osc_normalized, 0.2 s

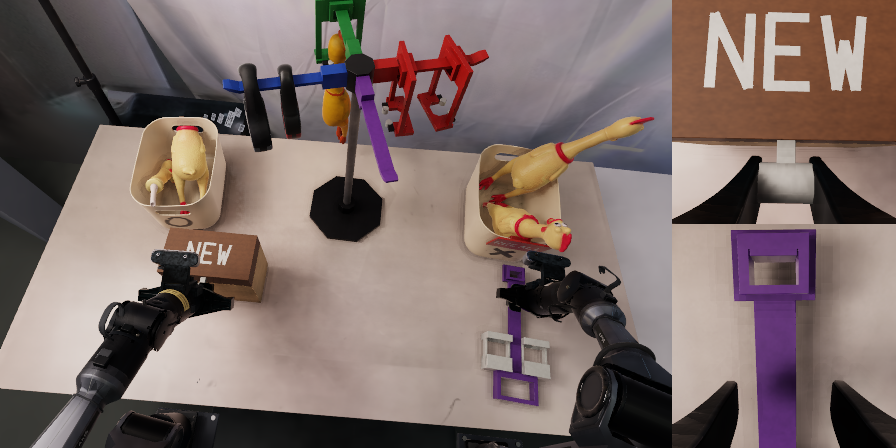R 318 -398 60, 19 -2 -98, -11 -99 0, 51. L 257 273 154, 50 -1 -87, -1 -100 0, 28. Camera 53 10 902, 44 2 -90, 9 -100 2

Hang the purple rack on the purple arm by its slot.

[0.012, 0.000, -0.041, 0.000, 0.000, 0.000, 0.00, 0.000, 0.000, 0.000, 0.000, 0.000, 0.000, 1.00]
